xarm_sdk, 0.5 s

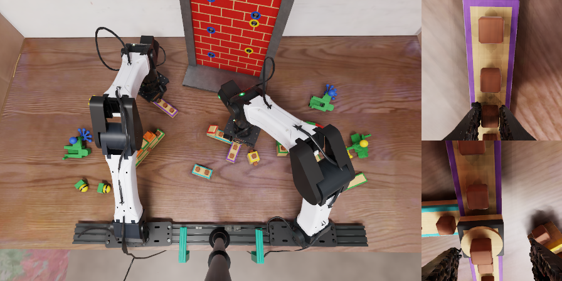R 293 -69 56, -6 -1 -100, -38 -92 3, 53. L 465 222 35, 1 0 -100, 78 -63 0, 13. Camera 0 21 873, 34 1 -94, 0 -100 -1
right.set_servo_cartesian([292.7, -69.3, 56.0, 178.1, 3.1, -22.6])
right.set_gripper_position(485)
left.set_servo_cartesian([464.8, 221.8, 35.4, 179.9, -0.5, 50.9])
left.set_gripper_position(118)

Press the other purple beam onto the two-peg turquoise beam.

right.set_servo_cartesian([301.9, -66.0, 88.8, 180.2, 0.9, -22.5])
right.set_gripper_position(490)
left.set_servo_cartesian([462.8, 221.8, 34.4, 180.0, -0.4, 50.9])
left.set_gripper_position(24)
